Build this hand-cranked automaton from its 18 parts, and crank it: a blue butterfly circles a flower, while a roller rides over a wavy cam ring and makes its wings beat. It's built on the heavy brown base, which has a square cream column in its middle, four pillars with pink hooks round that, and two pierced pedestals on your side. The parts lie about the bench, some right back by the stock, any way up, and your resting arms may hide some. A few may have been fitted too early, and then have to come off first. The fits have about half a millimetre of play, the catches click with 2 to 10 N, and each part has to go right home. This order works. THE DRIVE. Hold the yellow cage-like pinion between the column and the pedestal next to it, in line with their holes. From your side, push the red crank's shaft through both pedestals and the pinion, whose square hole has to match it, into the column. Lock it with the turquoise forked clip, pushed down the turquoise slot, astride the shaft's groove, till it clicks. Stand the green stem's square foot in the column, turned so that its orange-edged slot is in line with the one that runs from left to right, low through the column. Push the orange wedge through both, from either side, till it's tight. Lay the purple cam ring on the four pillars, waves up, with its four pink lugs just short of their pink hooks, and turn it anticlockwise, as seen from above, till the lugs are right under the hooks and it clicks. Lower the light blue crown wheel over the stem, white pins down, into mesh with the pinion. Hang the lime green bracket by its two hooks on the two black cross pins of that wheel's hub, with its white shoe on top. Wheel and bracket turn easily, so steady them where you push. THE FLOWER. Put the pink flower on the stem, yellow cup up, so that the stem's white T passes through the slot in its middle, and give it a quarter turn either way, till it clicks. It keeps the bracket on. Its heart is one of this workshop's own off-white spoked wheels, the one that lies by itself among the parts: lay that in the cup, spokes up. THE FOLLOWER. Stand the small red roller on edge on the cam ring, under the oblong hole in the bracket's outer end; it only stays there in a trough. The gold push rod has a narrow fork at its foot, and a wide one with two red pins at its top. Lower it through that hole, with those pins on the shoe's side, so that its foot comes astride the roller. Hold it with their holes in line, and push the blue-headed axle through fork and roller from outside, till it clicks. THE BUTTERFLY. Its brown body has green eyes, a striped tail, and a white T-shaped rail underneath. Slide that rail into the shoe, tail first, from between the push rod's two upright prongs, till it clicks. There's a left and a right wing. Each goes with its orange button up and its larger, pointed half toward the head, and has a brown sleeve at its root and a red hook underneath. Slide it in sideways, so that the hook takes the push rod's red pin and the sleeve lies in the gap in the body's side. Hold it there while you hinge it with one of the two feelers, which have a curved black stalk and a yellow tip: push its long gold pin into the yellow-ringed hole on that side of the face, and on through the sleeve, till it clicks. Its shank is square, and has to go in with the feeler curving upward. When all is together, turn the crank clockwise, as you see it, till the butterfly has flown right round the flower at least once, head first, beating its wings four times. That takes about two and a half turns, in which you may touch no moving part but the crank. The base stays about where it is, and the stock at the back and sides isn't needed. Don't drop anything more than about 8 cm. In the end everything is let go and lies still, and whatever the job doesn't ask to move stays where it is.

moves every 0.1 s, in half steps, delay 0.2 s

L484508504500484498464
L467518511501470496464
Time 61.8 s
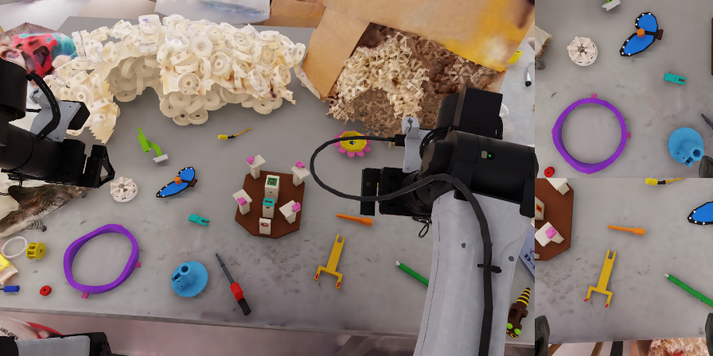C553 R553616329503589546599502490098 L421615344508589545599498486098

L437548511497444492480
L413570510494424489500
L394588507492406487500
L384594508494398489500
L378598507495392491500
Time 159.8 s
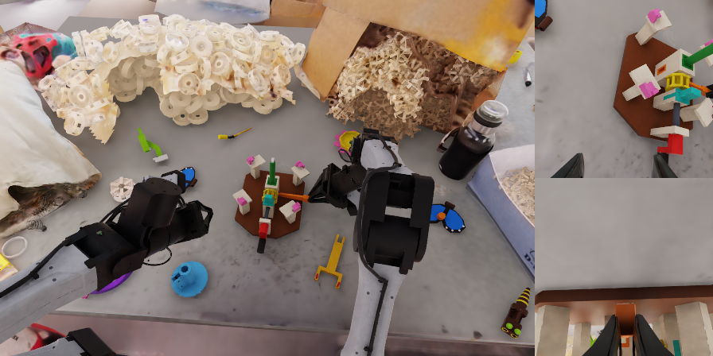C553 R529683375438578510482498402011 L466653346534566567590456499042

R497492510
R497492510
R497492510
R497492510
R497492510
R497492510
R497494508
R497494506
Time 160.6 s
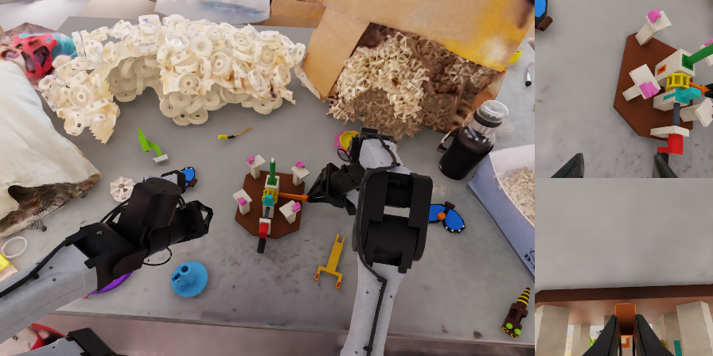C553 R528683375438578509483498402011 L466653346534566567590456499042

R497496505
R497496505
R497496505
R497496505
R497496505
R497496505
R497496505
R496496503
R496496503
R496498503
R496498503
R496498501
R498498500
R511502492498498498490
R526504482493500495490
R530504486498502498490
R536506483498504500490
R533506487500506502490
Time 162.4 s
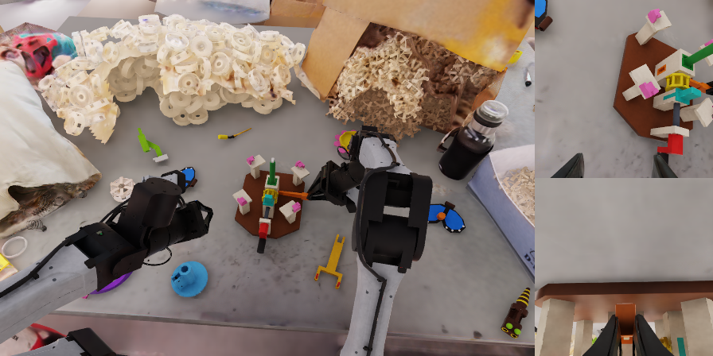C553 R528682376439578510483500401011 L466653346534566567590456499042

R525506489501508506490
R523506489501508504490
R525504489500508500490
R525502491499506496490
R527500488497506494490
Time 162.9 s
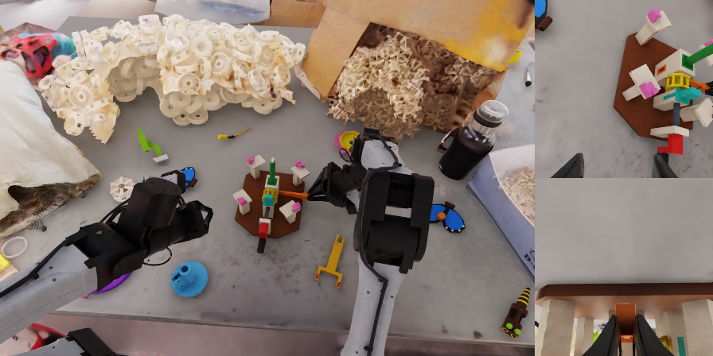C553 R528683376436576512482501402011 L466653346534566567590456499042

R529500488497506494490
R523500489497504494490
R521498491497504494490
R517498490497502494490
R509500489495500495490
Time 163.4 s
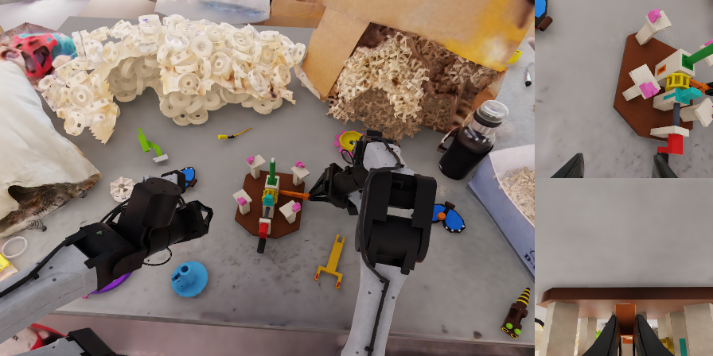C553 R530683376435575514481502402011 L466653346534566567590456499042

R503502490
R499504490
R497504492
R497502494
R497502496
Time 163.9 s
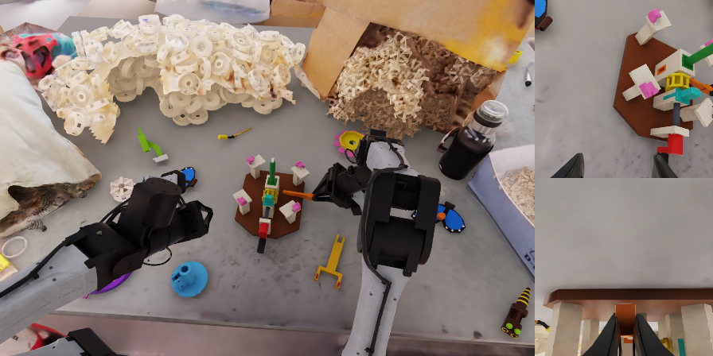C553 R532683376438577514480502402011 L466653346534566567590456499042

hold
hold
hold
hold
R494500503
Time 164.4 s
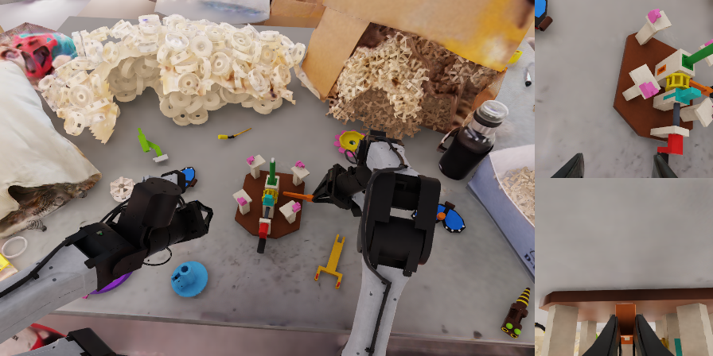C553 R532683375438577513480500402011 L466653346534566567590456499042

R488500504502498502490
R485498506502496502490
R481498509504494499490
R477498509504494499490
R477498511504494501490
R483498510504496499490
R489498512
R491500511
R493500511
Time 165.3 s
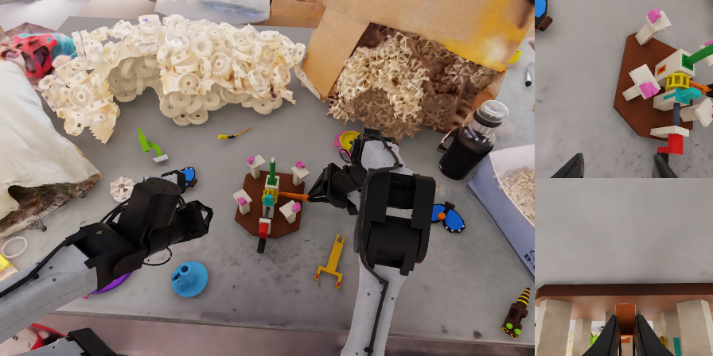C553 R529682375437577512482501402011 L466653346534566567590456499042

R495500511
R495500511
R495500509
R495502509
R495502507
R495502505
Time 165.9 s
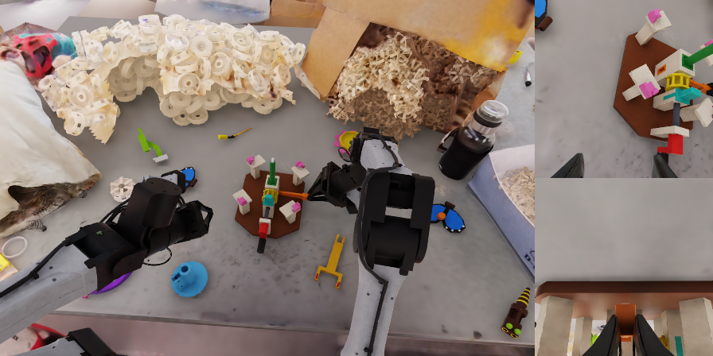C553 R528682376438577512483501402011 L466653346534566567590456499042

R495504505
R498506500
R500504500
R500504500
R500504500
R500504500
R500504500
R500504500
R500504500
R500504500
R500504500
hold
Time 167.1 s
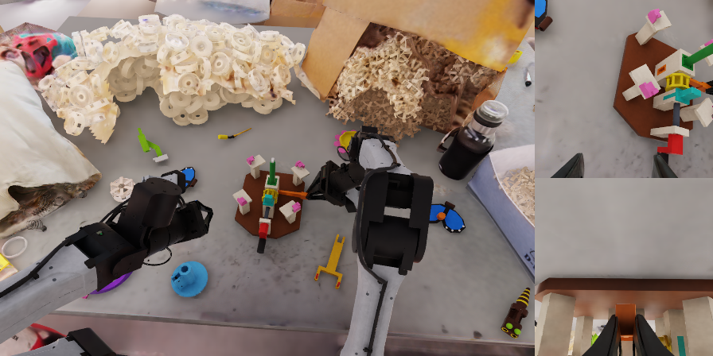C553 R528682376438577512483502401011 L466653346534566567590456499042

hold
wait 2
R478492501501498508507
R454484502502496516500
R448484503502496514500
R444486504502496512500
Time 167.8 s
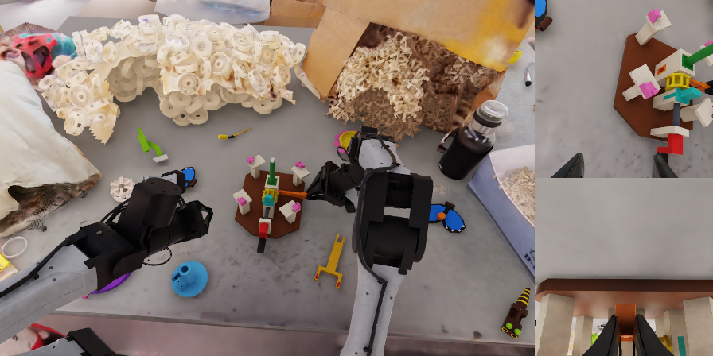C553 R527682376437577512483502401011 L466653346534566567590456499042

R444484506503496510500
R454486504503498508500
R466486501
R470486500
R470484500
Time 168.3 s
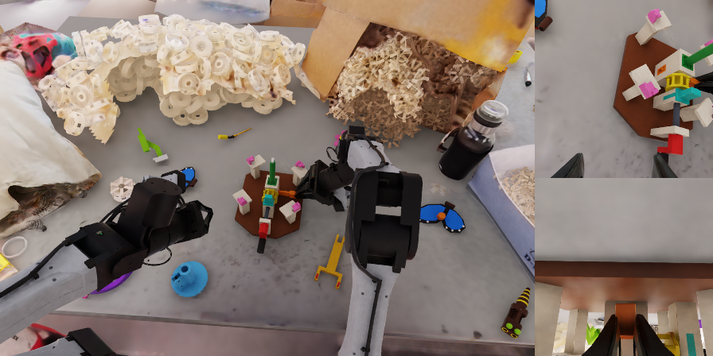C553 R520682378434574512484503401012 L466653346534566567590456499042

R470484500
R470484500
R468484500
R465484499
R460482500506494497500
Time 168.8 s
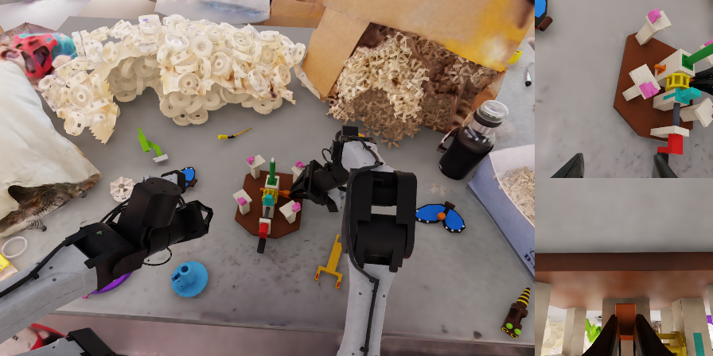C553 R517682378433573512483501402012 L466653346534566567590456499042

R453478498506492499500
R445474497506490503500
R447474497508490503500
R447474497508490503500
R467486496505494495500
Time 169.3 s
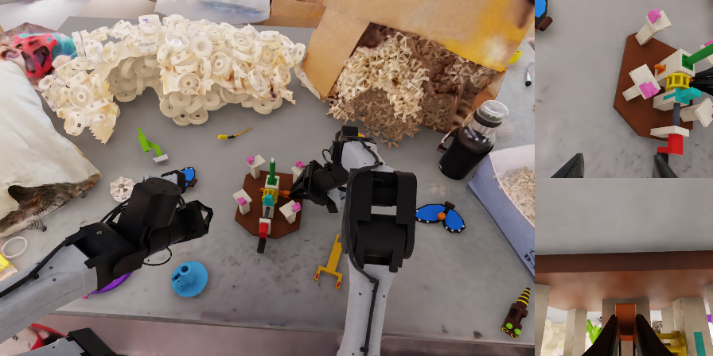C553 R517682378433573512481500402011 L466653346534566567590456499042

R488496498502496488500
R492496499502496488500
R494496501504496487500
R492496501504496487500
R492496501504496487500
R492496501504496487500
R492496501504496487500
R492496501504496487500
R492496501504496487500
R492496501504496487500
R492496501504496487500
R456458500514488514500
R417420499524482539500
R421422497518484526500
R425422496513486508500
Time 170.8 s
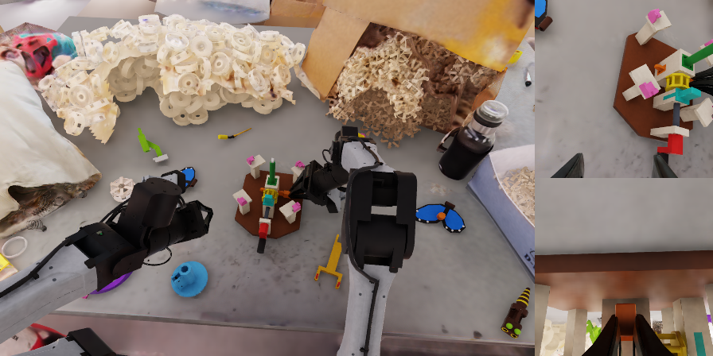C553 R517682378433573513481500402011 L466653346534566567590456499042

R429432500515484518500
R436440503520484530500
R434434501515484522500
R427426496510484513500
R423428498516482526500
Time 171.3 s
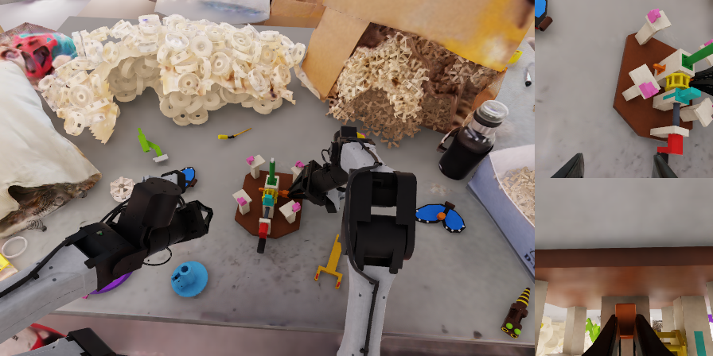C553 R516682378433573514481501402012 L466653346534566567590456499042

R418430503522480541500
R419434499519480532500
R422436493511482521500
R449456495507488509500
R474476500506492501500
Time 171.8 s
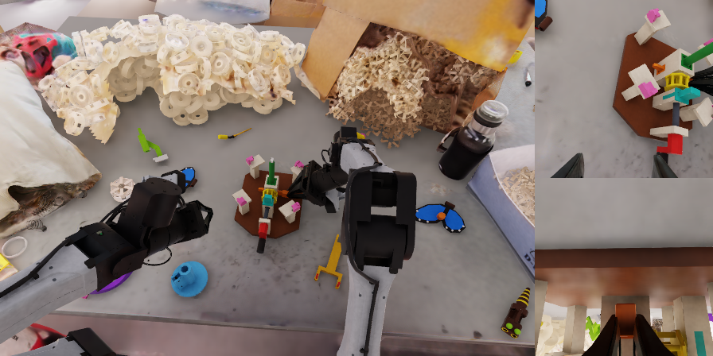C553 R515682378432572514481501402011 L466653346534566567590456499042

R486486502506496497500
R500498502503498494500
R498498502503498494500
R496498501503498494500
R496498501503498494500
R496498501503498494500
R496498501503498494500
R498498500503498494500
R498498500503498494500
R498498500503498494500
R498498500503498494514 L500500500500500500494
R498496500503498494513 L500500500500500500494
R498496498501498496508
R505492495
R511492494
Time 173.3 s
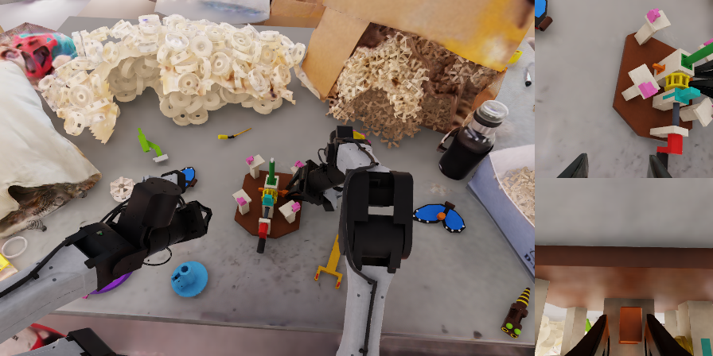C553 R514683379434573515483504402024 L466653346534566567590456499037

R509490495
R509482489 L480514489496506513500
R512472486498498500500 L463528479494512527500
R524458483 L430546461486520544500
R534448483500496502500 L404560445479526555500
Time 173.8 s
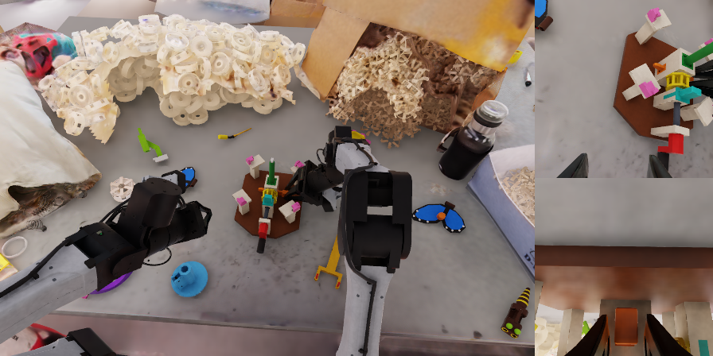C553 R514683378434574514483503401024 L466654346533567566590457498037

R541448492502498502500 L380572434472532560500
R542450500502500502500 L370582423466538561500
R527462502 L370584423461540554500
R510472501 L378580424460544546500
R498482500 L391572430462540533500
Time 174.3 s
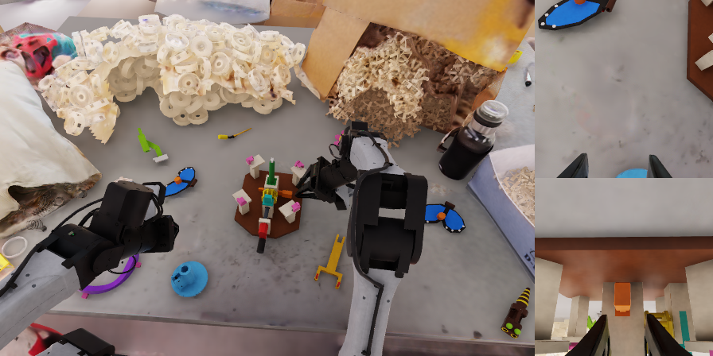C553 R521677377435575514482502402024 L445662340516581557599485493037

R496484501 L406566436463536523500
R497484505 L436552448471524512500
R497484505 L458540461476512503500
R497486505 L486528470484510498500
R496490503 L501520476490508497500
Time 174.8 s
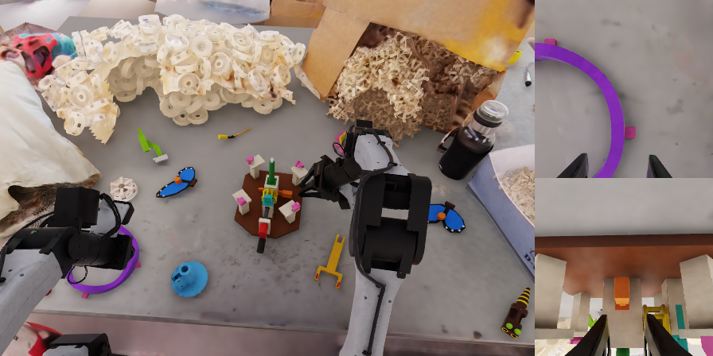C553 R523675376435575513482501402024 L422671333504592540599502486037

R496492503 L507516479492508497500
R498494502 L507514479492506497500
R498494502 L507514481492506497500
L507514481491504495500
L508512483494504497500
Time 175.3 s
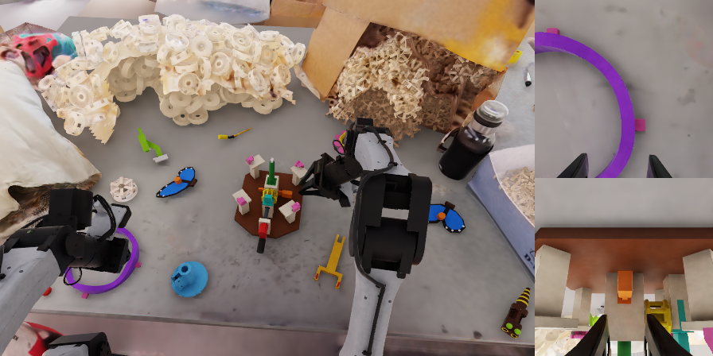C553 R522674377434574513483503402024 L420673332505593537599502483037

L504508487495502497500
L501504494
hold
hold
hold
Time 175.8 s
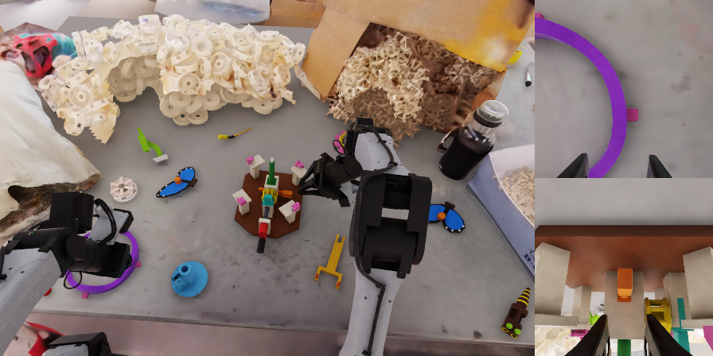C553 R522674377434574513483503402024 L421674329507594534598500481037

hold
L498506518506496501500
L499514535512496502500
L499514535512496502500
L497520535510494503500
L497522535508494503500
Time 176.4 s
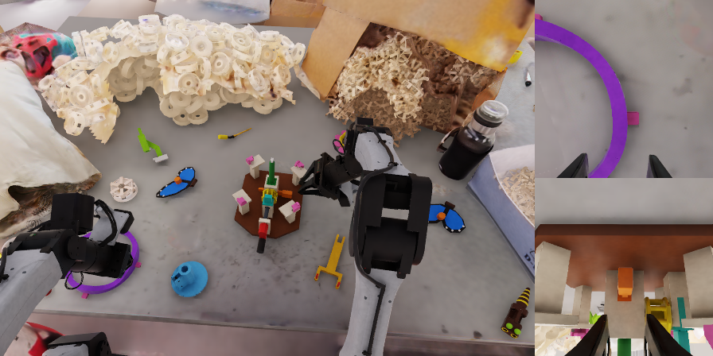C553 R522674377434574514483503402024 L421676330507593535598500481037

L498526531506496503500
L498522527506496503500
L499514520505496503500
L498512514503496504500
L499512508500498502500
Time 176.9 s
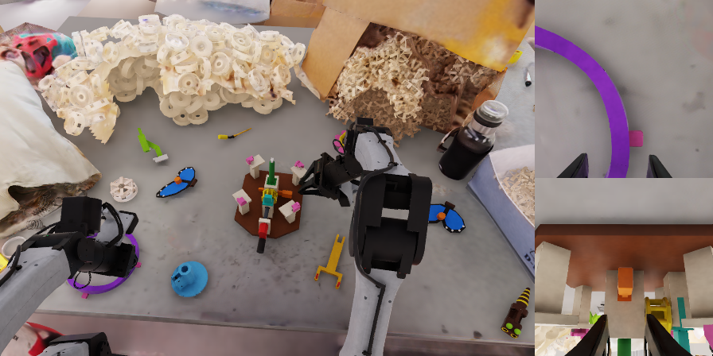C553 R522674377434574514483503402024 L421681332507593536598500482037

L499516504498498502500
L500516502496498501500
L500514502
L499510504
L499504506
